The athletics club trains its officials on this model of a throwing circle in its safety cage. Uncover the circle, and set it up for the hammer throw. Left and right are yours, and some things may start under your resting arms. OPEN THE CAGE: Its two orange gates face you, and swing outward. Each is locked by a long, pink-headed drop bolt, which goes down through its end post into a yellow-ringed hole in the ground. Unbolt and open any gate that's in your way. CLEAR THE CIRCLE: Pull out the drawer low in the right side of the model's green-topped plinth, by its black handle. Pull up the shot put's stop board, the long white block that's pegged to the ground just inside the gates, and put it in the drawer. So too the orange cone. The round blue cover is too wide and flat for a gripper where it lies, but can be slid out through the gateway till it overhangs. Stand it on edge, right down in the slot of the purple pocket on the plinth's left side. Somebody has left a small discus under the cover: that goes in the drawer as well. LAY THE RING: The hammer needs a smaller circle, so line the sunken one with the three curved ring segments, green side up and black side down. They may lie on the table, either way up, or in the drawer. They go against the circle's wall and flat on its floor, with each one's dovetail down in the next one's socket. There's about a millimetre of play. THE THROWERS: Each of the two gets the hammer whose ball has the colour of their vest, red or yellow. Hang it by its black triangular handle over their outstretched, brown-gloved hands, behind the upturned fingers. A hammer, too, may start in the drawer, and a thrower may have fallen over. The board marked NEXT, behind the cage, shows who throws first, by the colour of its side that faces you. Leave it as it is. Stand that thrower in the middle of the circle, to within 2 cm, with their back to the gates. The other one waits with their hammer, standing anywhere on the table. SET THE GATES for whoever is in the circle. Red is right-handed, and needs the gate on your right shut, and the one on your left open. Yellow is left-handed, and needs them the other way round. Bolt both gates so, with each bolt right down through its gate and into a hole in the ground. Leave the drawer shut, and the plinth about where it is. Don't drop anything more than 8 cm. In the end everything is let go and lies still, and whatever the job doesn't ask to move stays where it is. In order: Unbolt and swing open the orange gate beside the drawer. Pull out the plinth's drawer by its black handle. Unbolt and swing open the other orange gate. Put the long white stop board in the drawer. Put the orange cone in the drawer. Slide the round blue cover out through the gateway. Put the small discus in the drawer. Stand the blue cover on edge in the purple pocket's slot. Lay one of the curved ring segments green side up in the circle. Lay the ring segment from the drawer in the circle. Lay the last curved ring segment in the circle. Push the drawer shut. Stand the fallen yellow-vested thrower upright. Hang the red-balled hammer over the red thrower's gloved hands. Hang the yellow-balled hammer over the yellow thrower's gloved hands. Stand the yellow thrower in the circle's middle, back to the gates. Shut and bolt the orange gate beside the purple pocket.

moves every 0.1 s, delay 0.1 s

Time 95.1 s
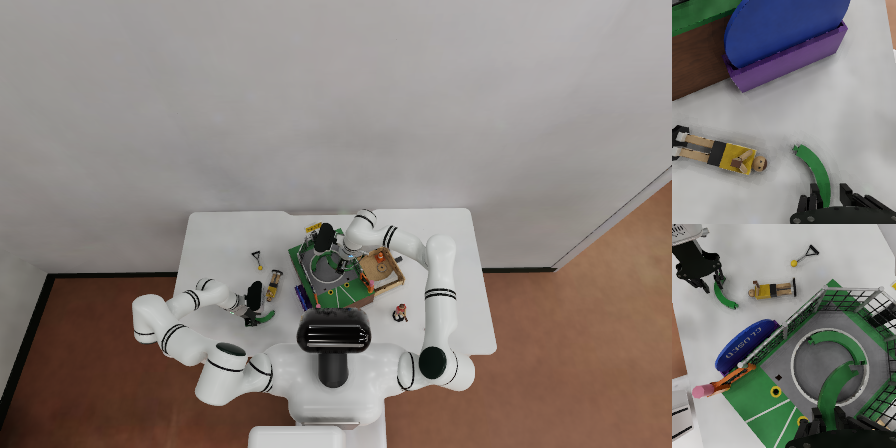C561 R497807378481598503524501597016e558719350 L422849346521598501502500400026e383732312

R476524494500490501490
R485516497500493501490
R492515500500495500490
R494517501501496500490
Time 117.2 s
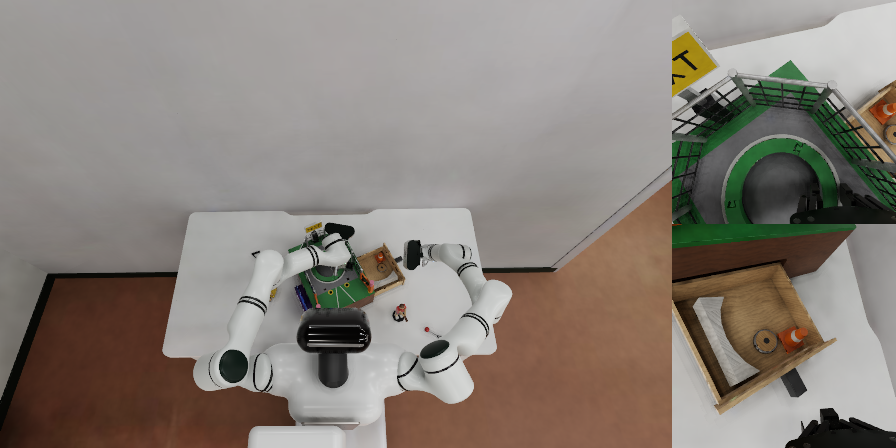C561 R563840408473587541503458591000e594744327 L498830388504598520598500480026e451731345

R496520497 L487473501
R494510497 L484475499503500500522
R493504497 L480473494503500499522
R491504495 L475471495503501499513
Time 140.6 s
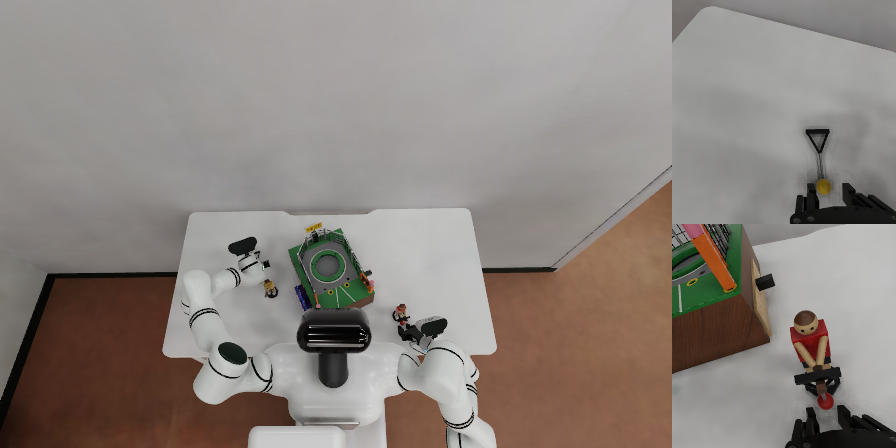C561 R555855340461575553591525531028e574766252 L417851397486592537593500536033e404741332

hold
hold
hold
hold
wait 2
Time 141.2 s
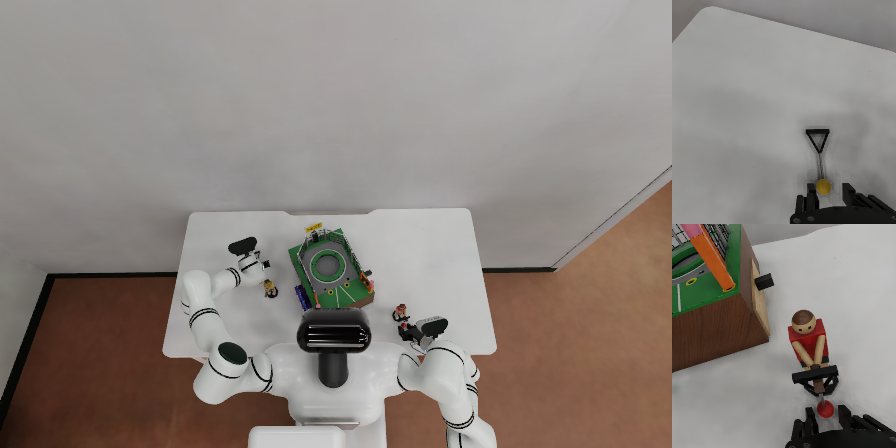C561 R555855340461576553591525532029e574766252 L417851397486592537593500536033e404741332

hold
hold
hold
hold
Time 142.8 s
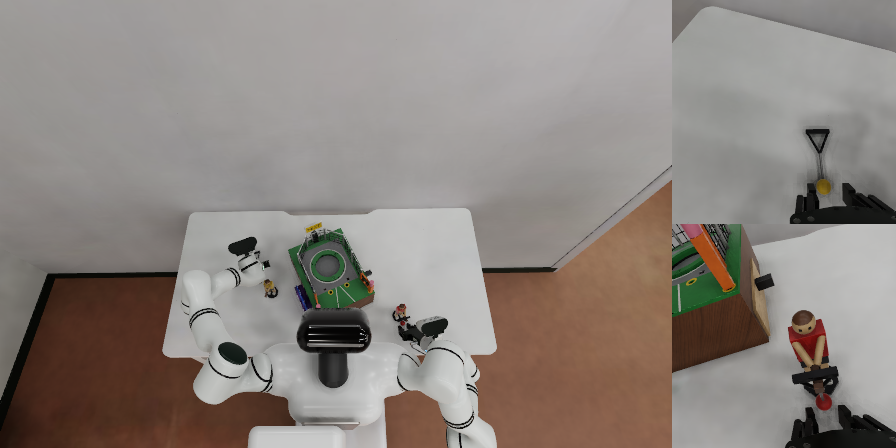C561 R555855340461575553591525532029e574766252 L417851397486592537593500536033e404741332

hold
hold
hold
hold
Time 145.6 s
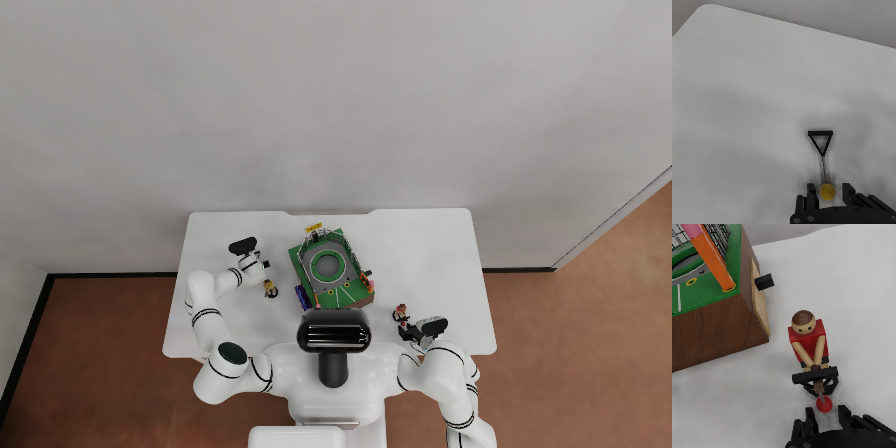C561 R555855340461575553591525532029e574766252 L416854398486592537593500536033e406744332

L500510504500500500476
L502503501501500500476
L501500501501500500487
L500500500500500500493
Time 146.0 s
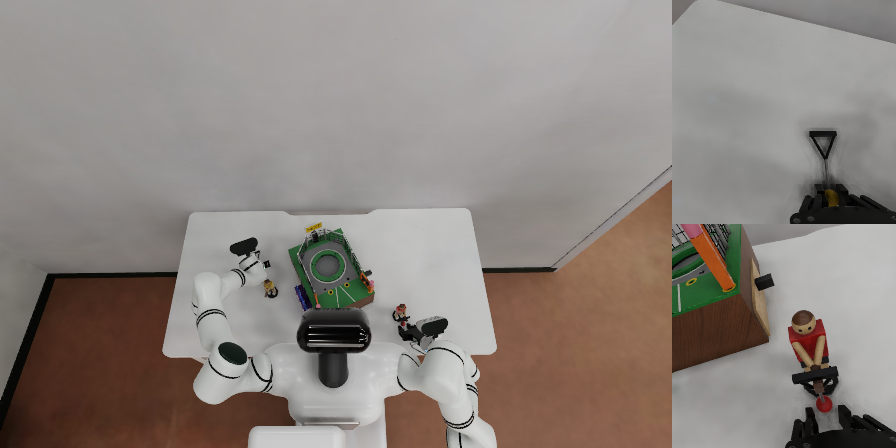C561 R555855340461575553591525532029e574766252 L416857400485591538593500536017e409746332

L500500500500500500493
L500500500500500500493
L500485500
L500470500
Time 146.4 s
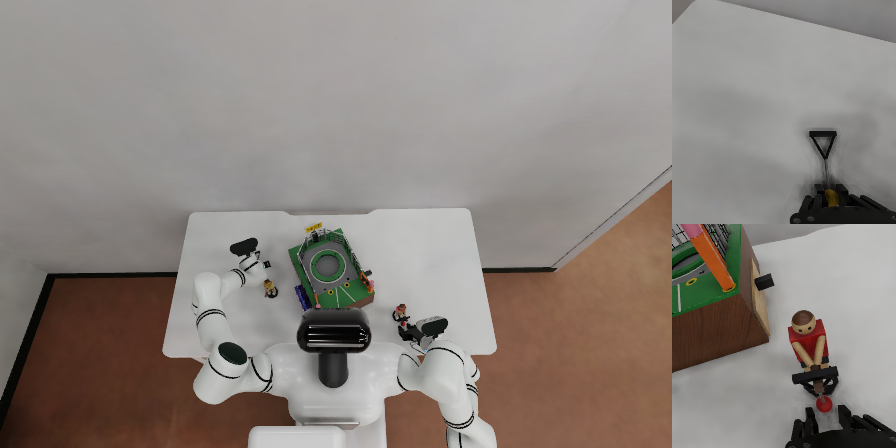C561 R555855340461575553591525532029e574766252 L417857399486592538593500536017e408746332

L496476504
L496491503
hold
hold
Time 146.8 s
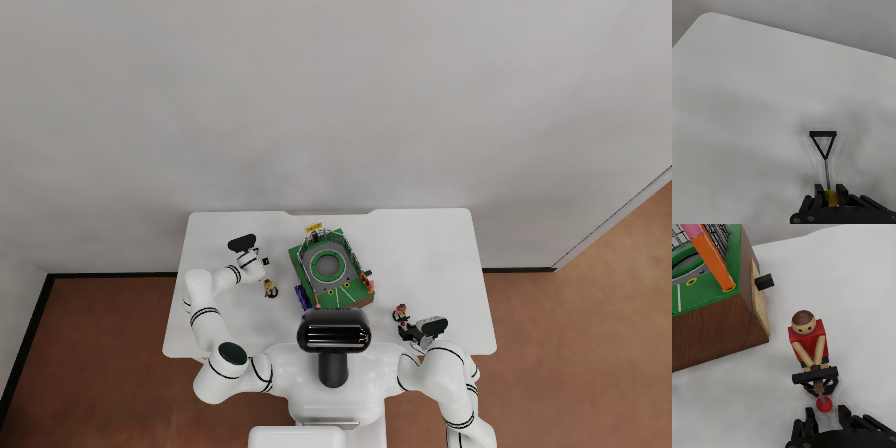C561 R555855340461575553591525532029e574766251 L416850400486591538593500536017e404741333

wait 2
R503494495 L499496499500508500490
R506487490 L499494498500516500490
R509485487 L497493496500516500490
R509485487 L497494494500516500490
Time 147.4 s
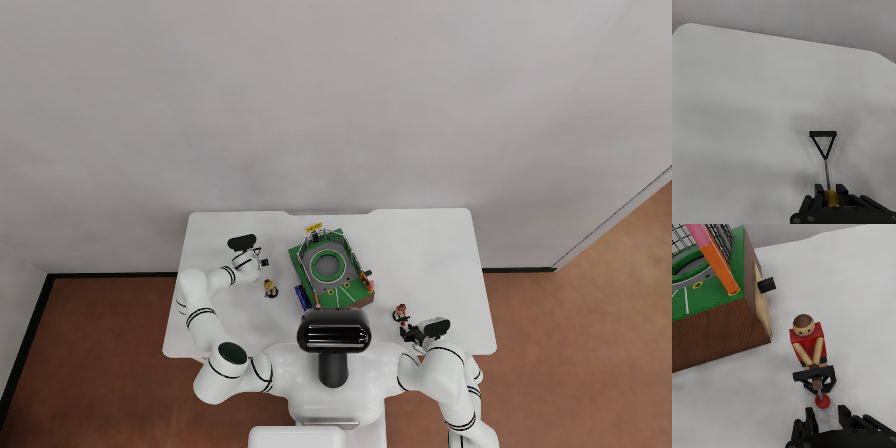C561 R556851338461575553591525532029e575764249 L417848399491591539598500521017e401739331

R506491492 L497495491500517500490
R503498496 L496495489500516499490e481494485
R500500498 L495496486500516499490e481495483
L494497483500515499490
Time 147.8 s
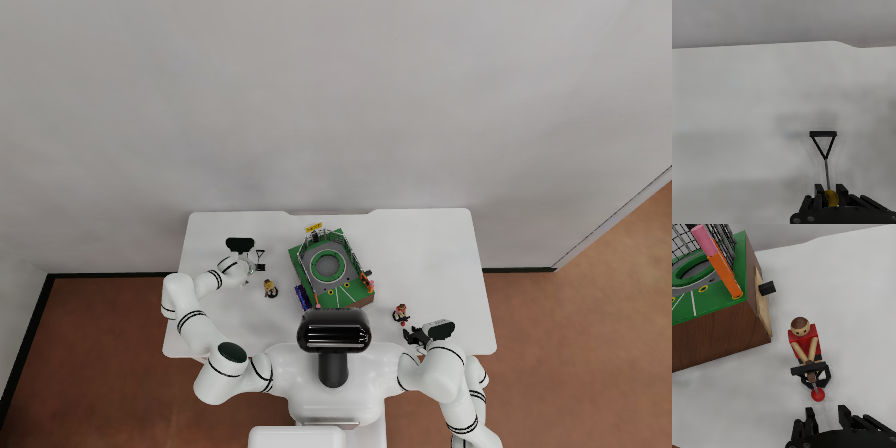C561 R558848336461575553591525532029e575762247 L416846395502591540600501494017e394735327

L494498480500516500490
L494498479500516499490
L492500475500516499490e483497479
L490501474500515499490e482502473
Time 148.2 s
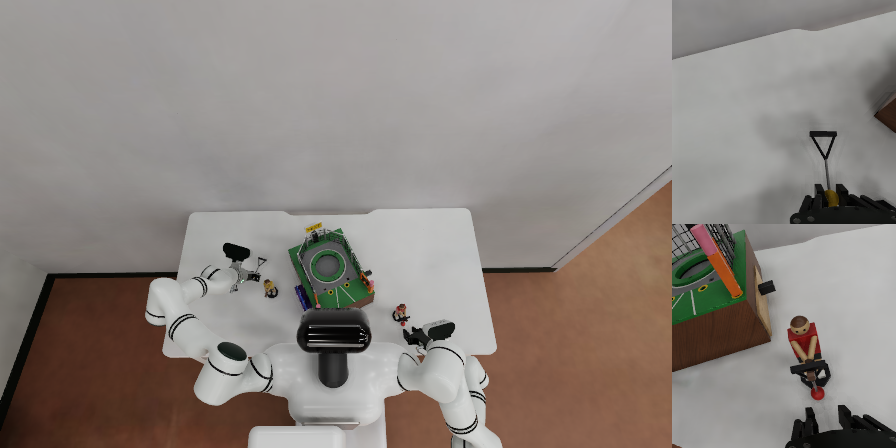C561 R558848335461575553591525532029e575762247 L415846387513591538594501466017e388731321

L490504467499514499490
L489504465499513499490
L493503478499507499490
L493504477499505498490
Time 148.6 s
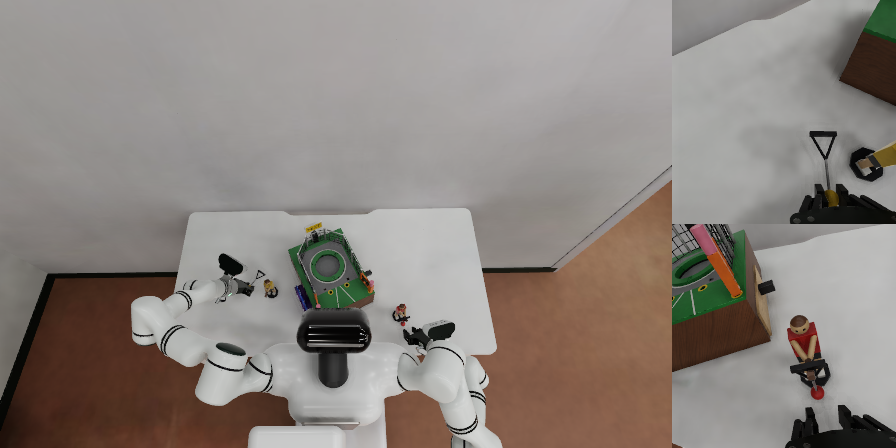C561 R558848335461576553591525532029e575761246 L411847374521592534584501445017e382732310

L493504472500512499490
L490507469498508499490
L492508474499506499490
L494509477500507500490
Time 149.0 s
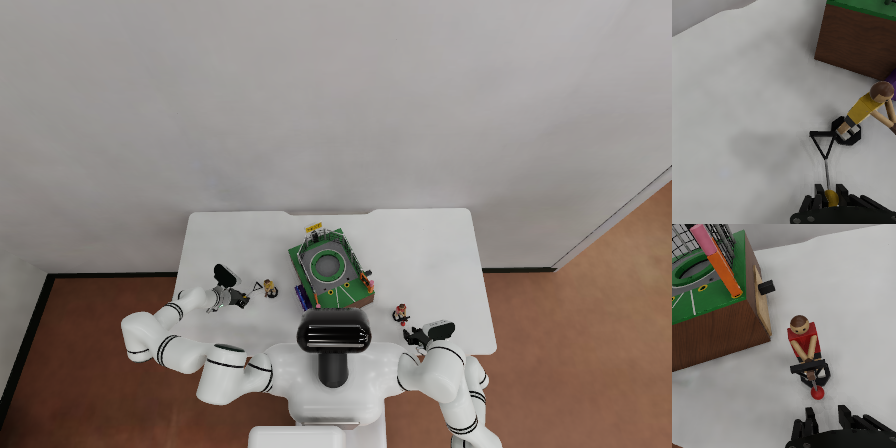C561 R558848335461575553591525532029e575761246 L408848364527591531575501433017e379735301

L495509477499506500490
L497507483499505499490
L498505489499503499490
L500507495
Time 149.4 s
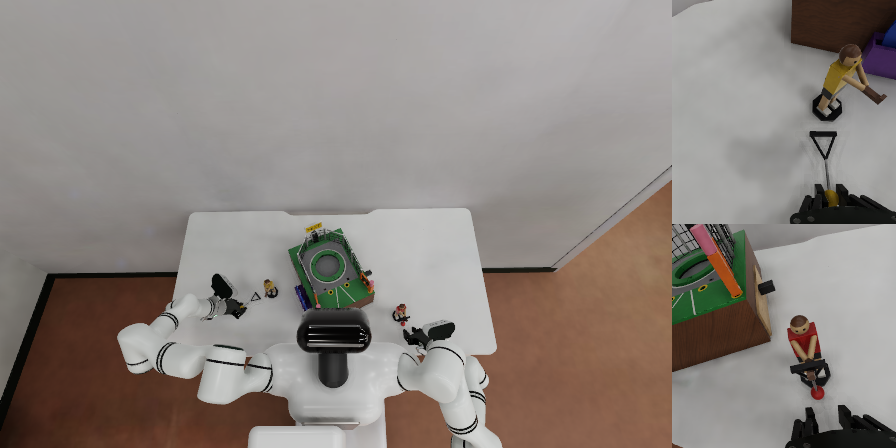C561 R558848335461575553591525532029e575761246 L406851356529592527568500426017e379738296

L501508500
L502509500
L501508500
L501507500
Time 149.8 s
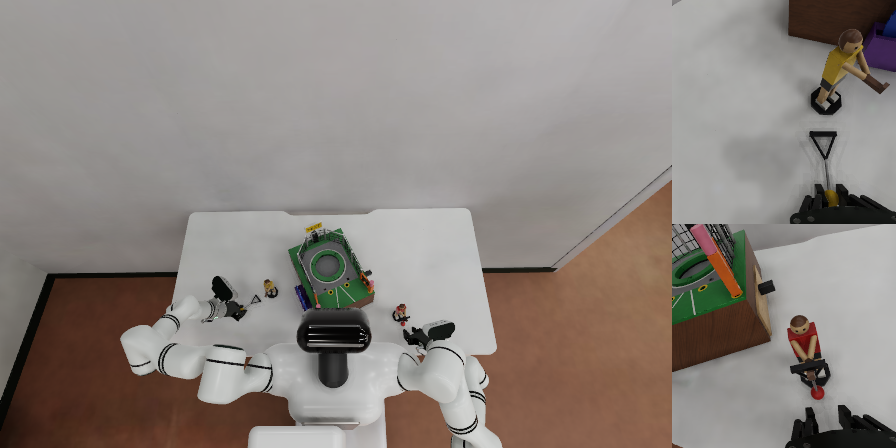C561 R558848335461575553591525532029e575761246 L406854356530592527567500426017e380740295

L501507500
L502507500
L502504500
L502501501500500500516
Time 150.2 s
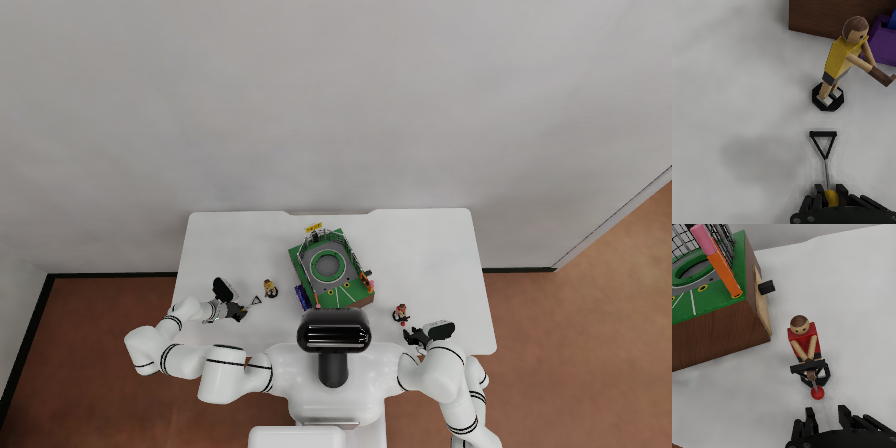C561 R558848335461575553591525532029e575761246 L406857356529592527567500426017e381743296

L501500501501500500516
L501500501501500500512
hold
hold
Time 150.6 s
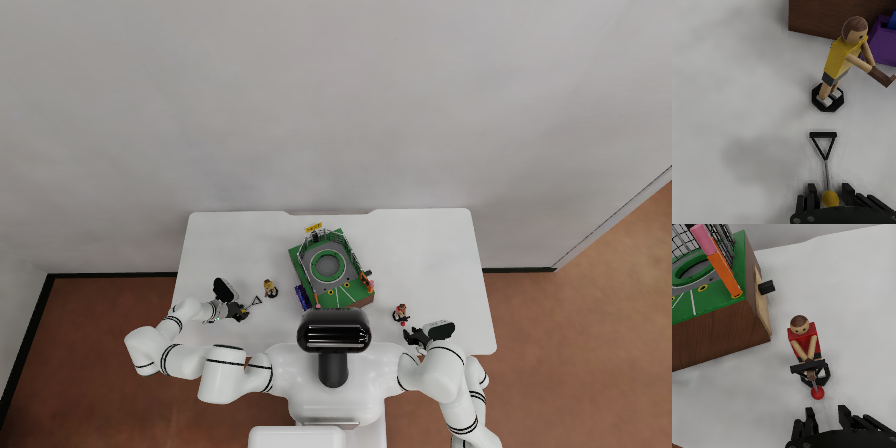C561 R558848335461575553591525532029e575761246 L406857356529592527568500426031e381742296

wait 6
L499499499496502505500
L498498499492504511500
L497497500491508514500
L496496502492509514500
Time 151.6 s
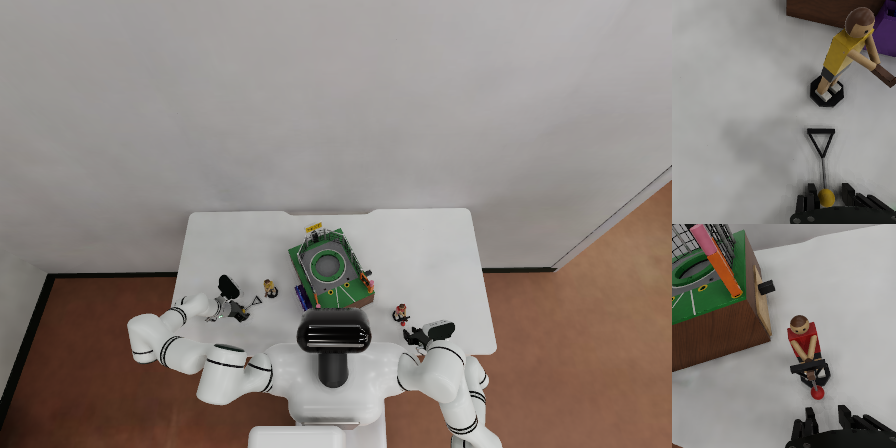C561 R558848335461575553591525532029e575761246 L406858354521596519567500426031e381738304

L497495504493508514500
L497496503492507514500
L498498503492508514500e518504526
L500499502491507513500e520512522
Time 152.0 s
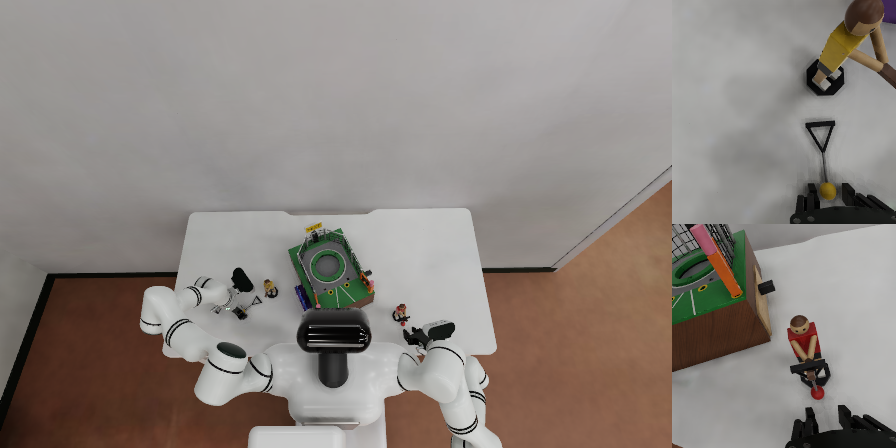C561 R558848335461576553591525532029e575761246 L405856354502600505560503420031e387733319

L500500499491506513500
L500501500491505513500
L500501500491506513500
L501501500491506513500e535520518
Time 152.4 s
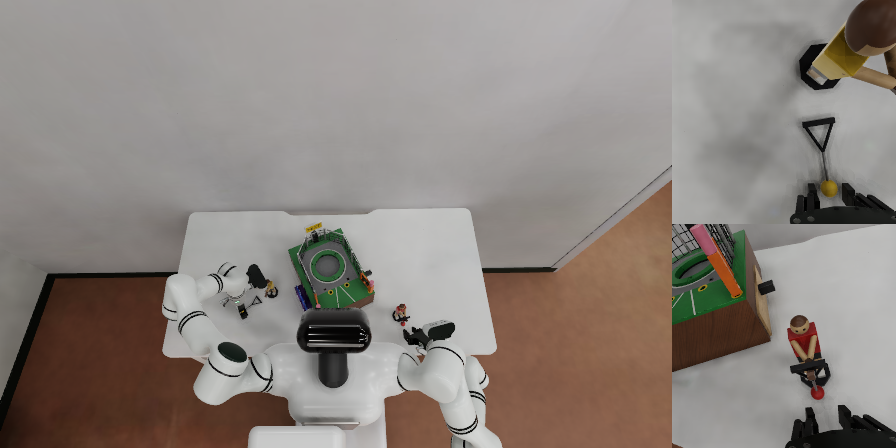C561 R558848335461576553591525532029e575761246 L404857354483598492553502415031e397738328

L501502500491506513500e538524514
L501503498490505513500
L502501499494502508477
L504500500499500502477
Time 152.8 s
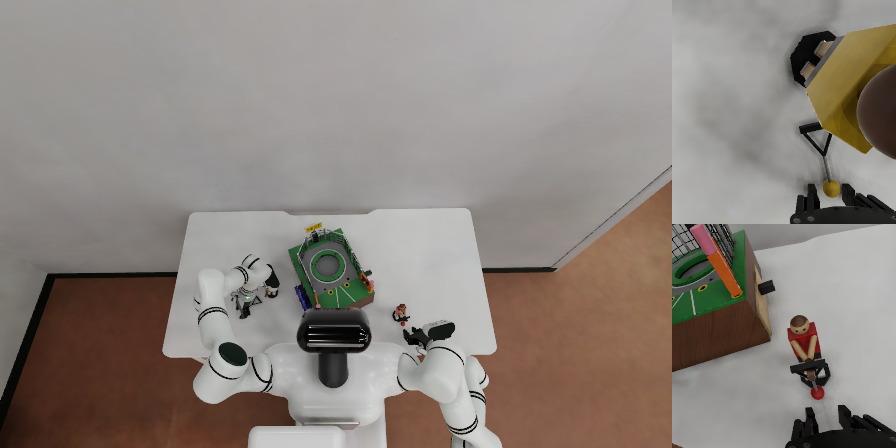C561 R558848335461576553591525532029e575761246 L403857353465592482546500411027e411745335

L499500500500500501487
L498500500500500500493
L499499500500500500493
L499499500500500500493
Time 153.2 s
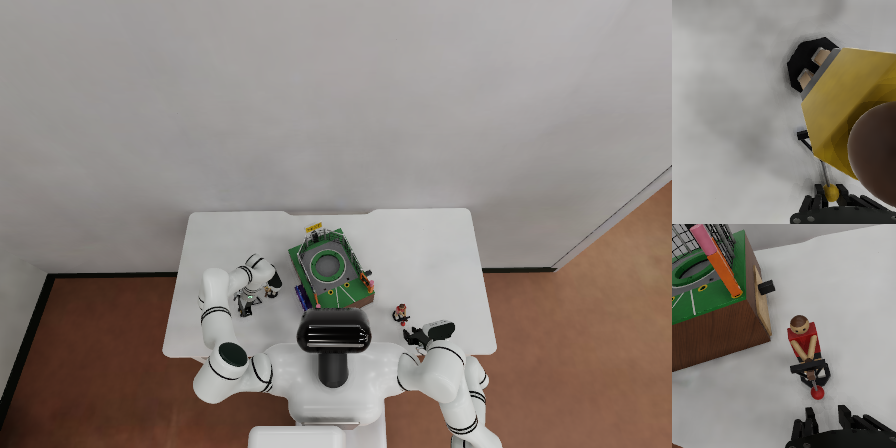C561 R558848335461576553591525532029e575761246 L404857353464591482546500411017e413745335

L499485500
L499470500
L498478502
L498492502e495499498
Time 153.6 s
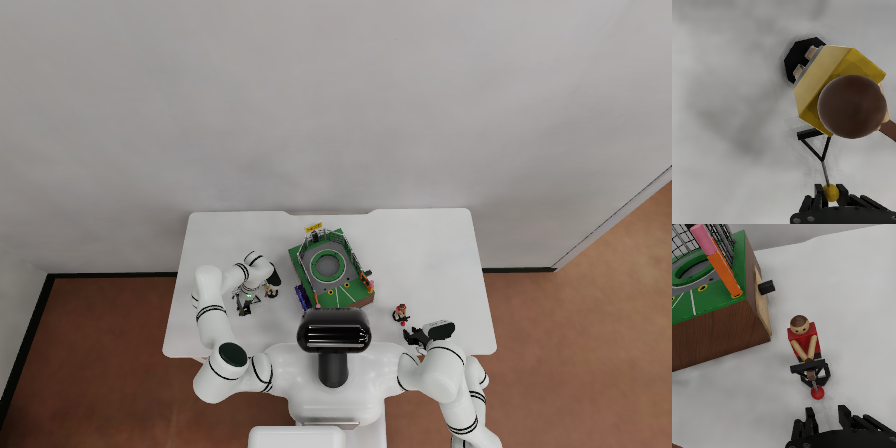C561 R558848335461576553591525532029e575761246 L404851353464591481546500411017e410741336

Le498504497
hold
hold
hold
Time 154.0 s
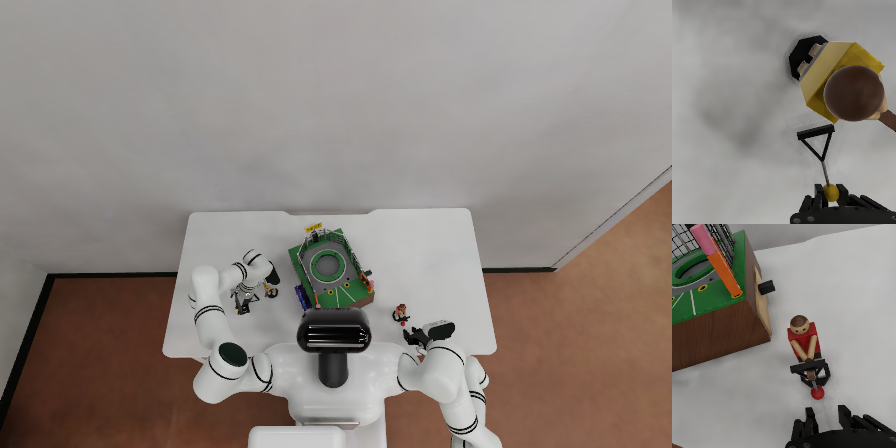C561 R558848335461576553591525532029e575761246 L403850353464591482546500411017e408740335

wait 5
L503487498504494498490
L505473497508488496490
L505470498510486496490
L509475496510486496490
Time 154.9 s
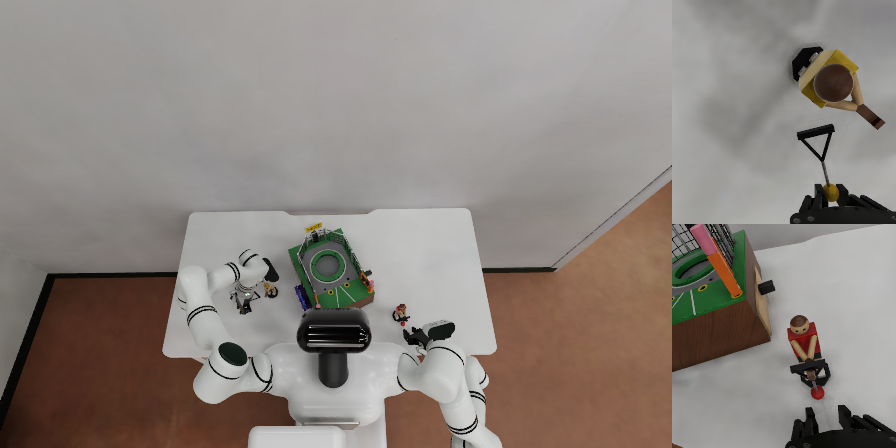C561 R558848335461576553591525532029e575761246 L406845353469594484554504416017e403737334

L515482495510487495490
L517485496511487495490
L519490496511487495490
L521493496510487495490
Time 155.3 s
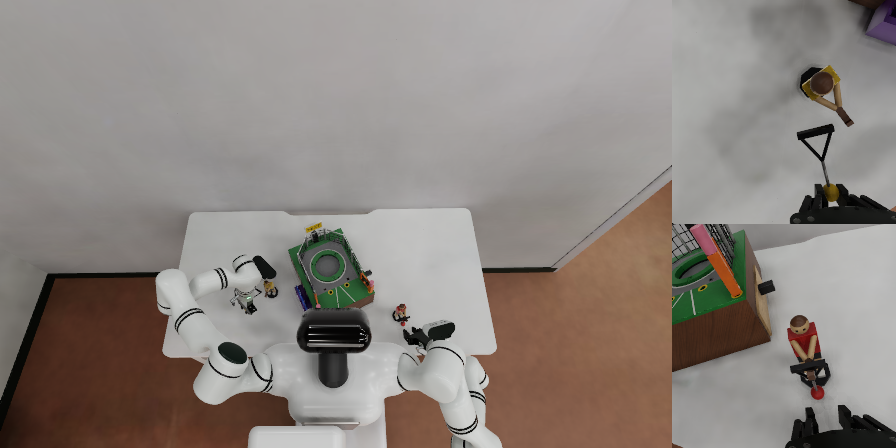C561 R558848335461576553591525532029e575761246 L414836351479598495573512433017e393730328

L522498496510487494490
L522501496510488494490
L518504495510487495490
L516506497509488495490
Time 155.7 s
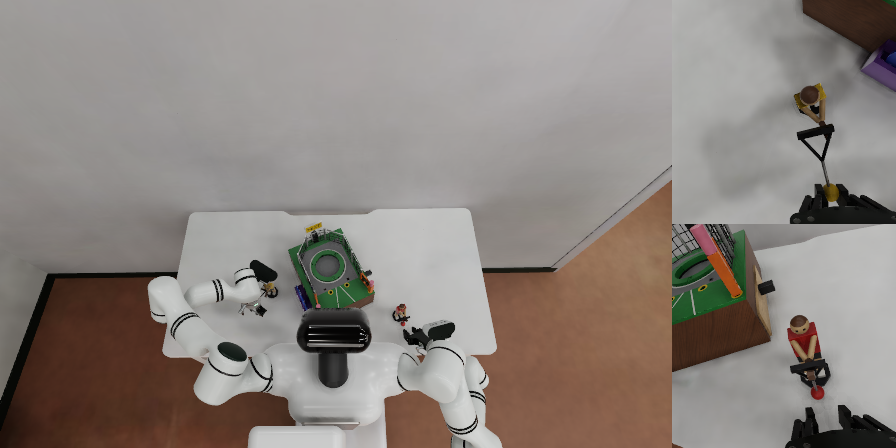C561 R558848335461576553591525532029e575761246 L423836349486599506587515452017e390732324

L511505497505494497490
L506507498503496498490
L503509499503496498490
L502510498502497499490
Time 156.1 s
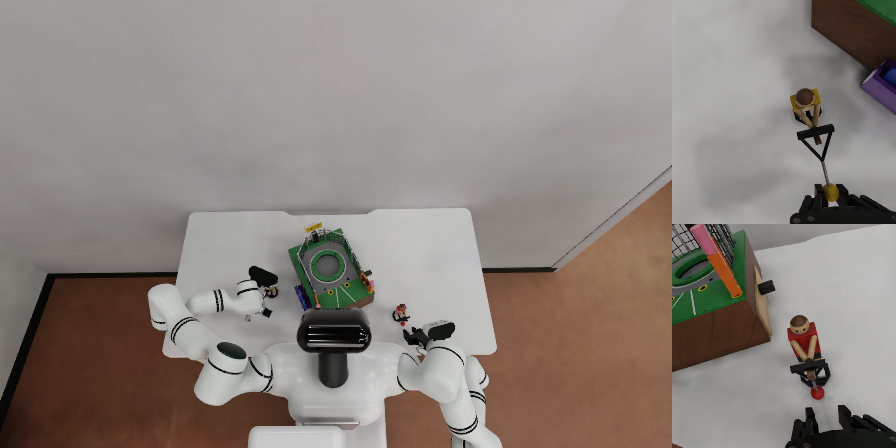C561 R558848335461576553591525532029e575761246 L426838349490599513592515463017e389736320

L502508499501498499490
L502508499501497499490
L500508500502497499490
L501508499502498499490
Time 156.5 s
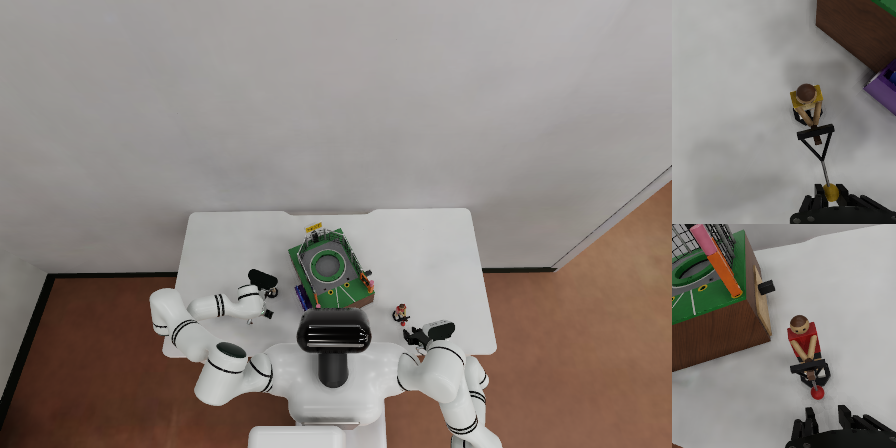C561 R558848335461576553591525532029e575761246 L427841349490598515593514467017e389739318

L500505499
L501502499
hold
hold
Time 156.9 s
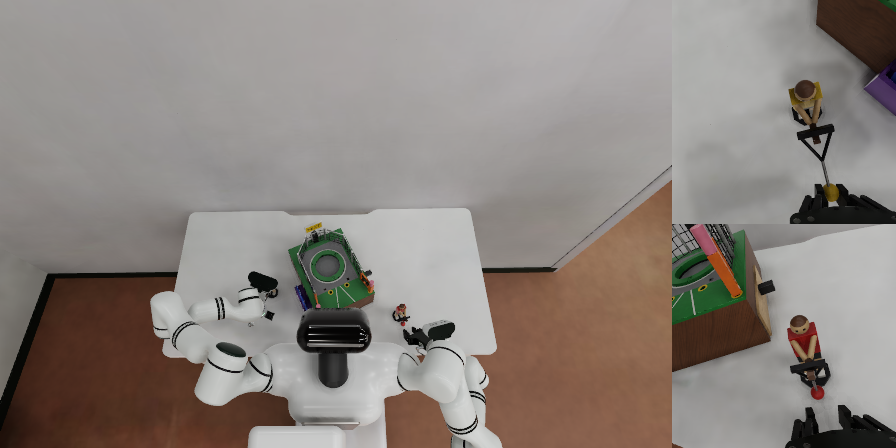C561 R558848335461576553591525532029e575761246 L428843348491598517594514468017e389741317

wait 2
L498500499500501500490
L498500499500503500490
L498504499
L499508500
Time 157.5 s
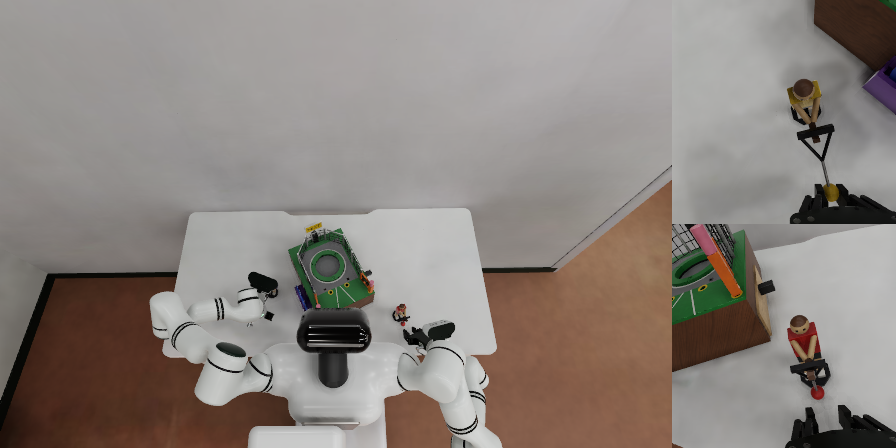C561 R558848335461576553591525532029e575761246 L427843348491598517593514466017e389741317

L500511502507500499490
L501511505515500498490
L502511503517500497490
L503510505517500497490
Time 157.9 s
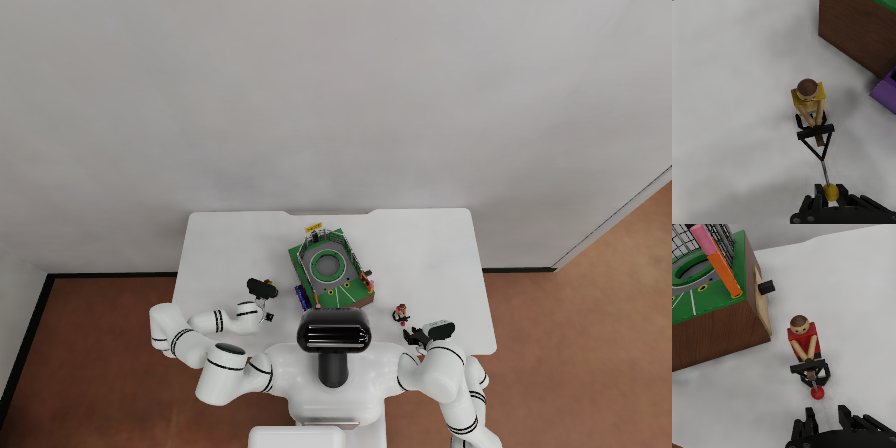C561 R558848335461576553591525532029e575761246 L427847351492595531593518469017e388746308

L502509506512501496490
L501506502507501497490
L499502500506499501490e605575357
L502507497512495499490e668571355
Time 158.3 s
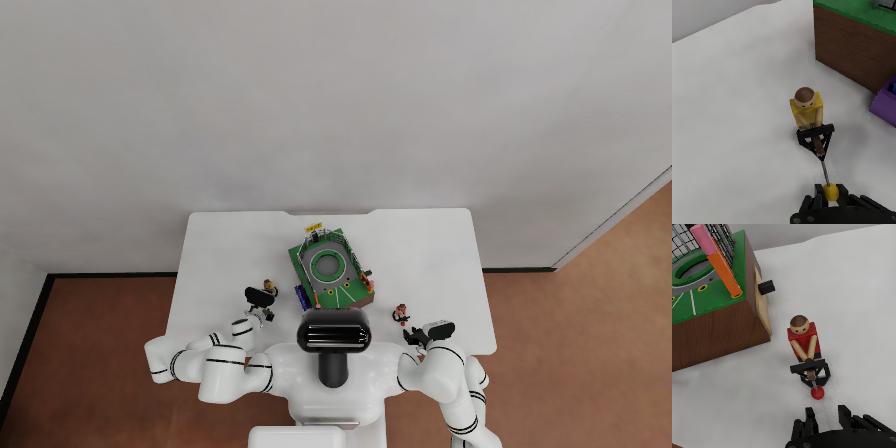C561 R558848335461576553591525532029e575761246 L427849354497589545592520467017e387754292

L493510499518491497490e651542382
L470513501522487499490e619513414
L463514500522486500490e575497449
L482511500519490497490e527495482
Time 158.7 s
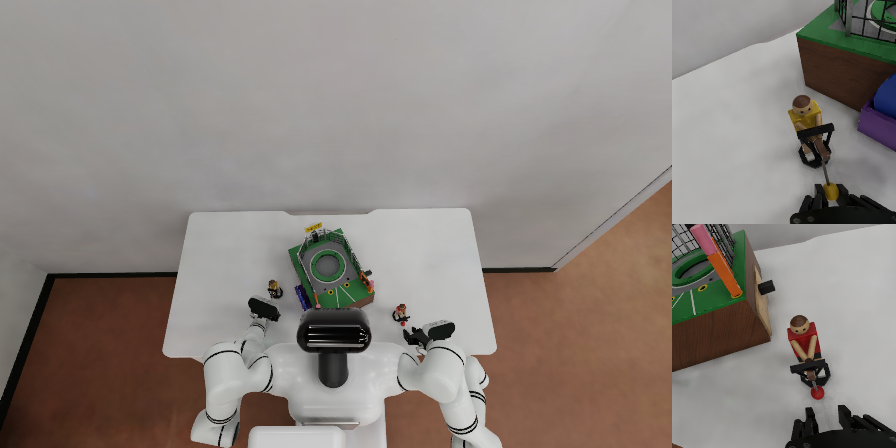C561 R558848335461576553591525532029e575761246 L431852358501576565593524471017e425770255

L499504508517497497490
L500503508514499498490
L500502507511500499490
L500501507510500499490
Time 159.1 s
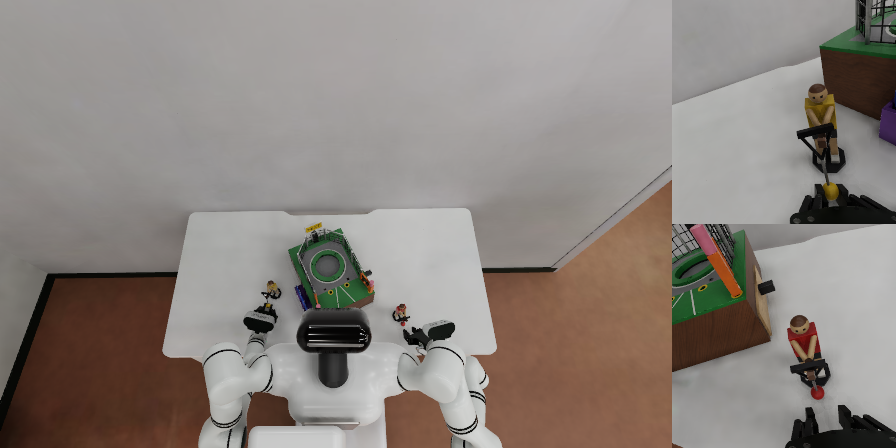C561 R558848335461576553591525532029e575761246 L429854360499559580595526482017e429770252

L500501508511500499490
L500501508511500499490
L501501506508500499490e488506517
L502500504504500499514e489502510
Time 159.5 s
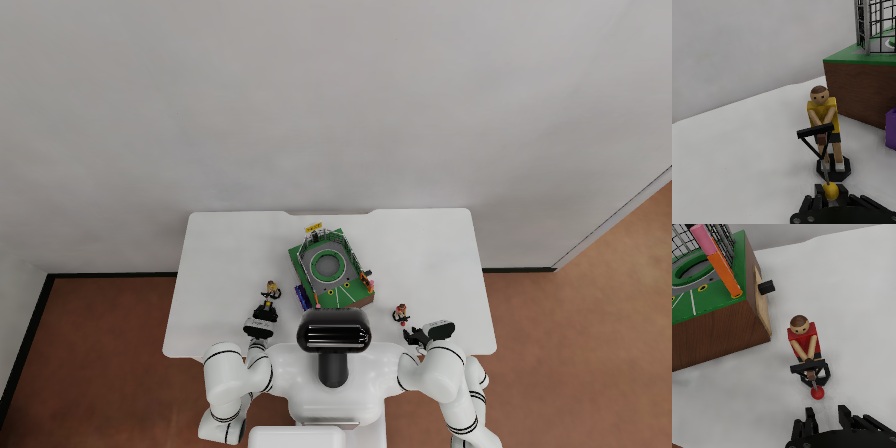C561 R558848335461576553591525532029e575761246 L429855363500547588595527486017e427772257

L498499502501500500513
L498499500500500501510
hold
hold
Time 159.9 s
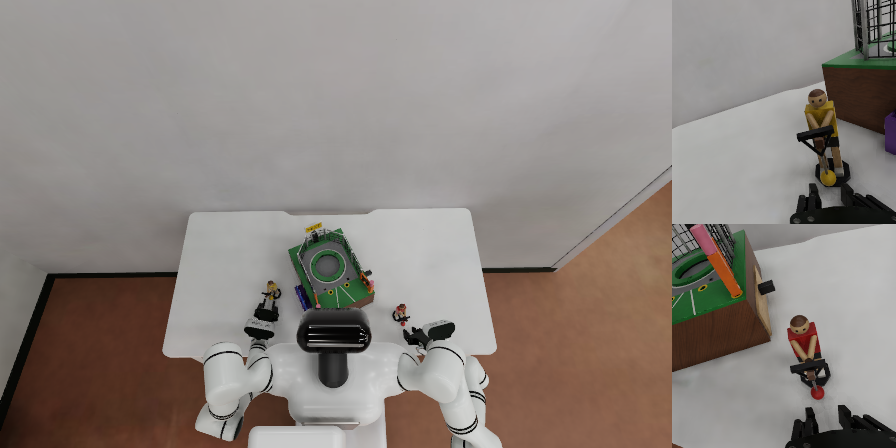C561 R558848335461576553591525532029e575761246 L429854363500545589595527487029e425773259

hold
hold
hold
hold
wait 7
